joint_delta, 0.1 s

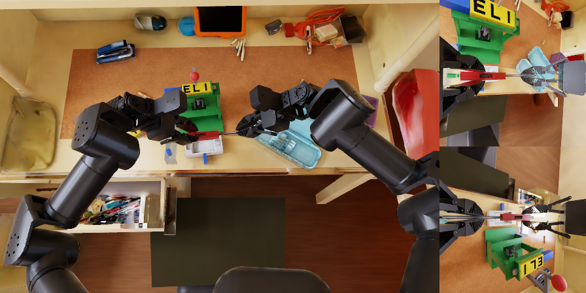R joints -66 -35 62 -96 -21 43 66, 494 -12 118, -5 64 -77, 100 7 0, 6. L joints -48 44 -39 -107 4 50 -79, 484 127 124, 4 -61 -79, -100 -7 0, 19. Camera 150 58 974, 33 -1 -94, -2 -100 0

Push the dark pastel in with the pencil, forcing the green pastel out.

R507465494499497473515494 L500500500500500500500481
